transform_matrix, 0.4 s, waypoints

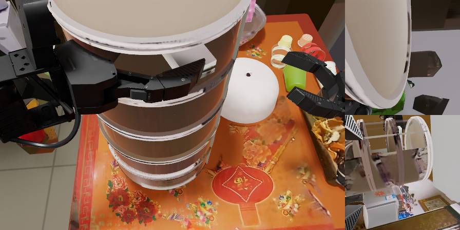R 512 -218 351, 29 92 27, 95 -25 -17, 108. L 453 -18 482, 43 -89 -15, -90 -44 0, 82. Camera 157 25 762, 54 -4 -84, -8 -100 0
right matrix: 0.093 0.953 0.288 0.512 -0.303 -0.248 0.920 -0.218 0.949 -0.173 0.265 0.351; gripper: 0.108
left matrix: 0.064 -0.899 0.433 0.453 -0.131 -0.438 -0.889 -0.018 0.989 0.000 -0.146 0.482; gripper: 0.082

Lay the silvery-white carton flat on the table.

right matrix: 0.094 0.953 0.288 0.512 -0.302 -0.248 0.920 -0.218 0.949 -0.173 0.265 0.350
left matrix: 0.065 -0.899 0.433 0.439 -0.132 -0.438 -0.889 0.010 0.989 0.000 -0.147 0.492; gripper: 0.073
